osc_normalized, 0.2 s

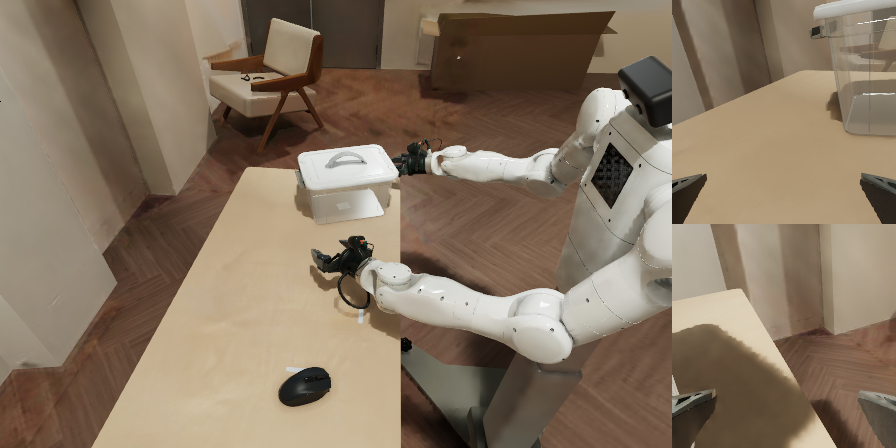R 496 -585 65, 94 -19 -28, -23 -97 -12, 85. L 597 -100 77, 74 -64 -22, -67 -72 -16, 85. Camera 413 691 835, 16 -75 -64, -98 -20 0

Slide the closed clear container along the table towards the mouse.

[0.008, 0.000, 0.003, 0.000, 0.000, 0.000, -1.00, 0.001, 0.003, -0.003, 0.000, 0.000, 0.000, -1.00]
